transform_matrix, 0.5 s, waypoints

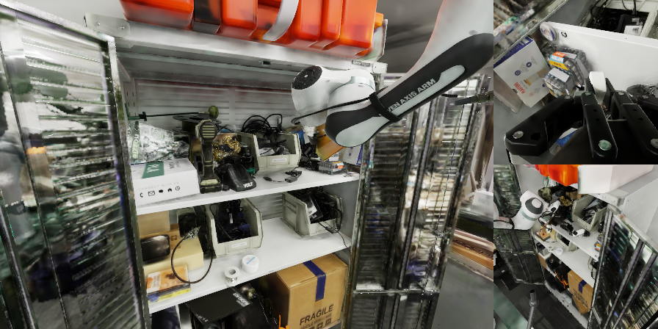R 655 -128 430, 39 -68 -62, 34 73 -59, 16. Camera 162 450 545, 86 -46 -21, -47 -88 0
matrix: -0.856 0.342 0.387 0.655 -0.018 0.730 -0.684 -0.128 -0.516 -0.592 -0.619 0.430; gripper: 0.016

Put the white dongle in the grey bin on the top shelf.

matrix: -0.760 -0.519 0.391 0.652 -0.617 0.387 -0.686 -0.129 0.205 -0.762 -0.614 0.435; gripper: 0.000
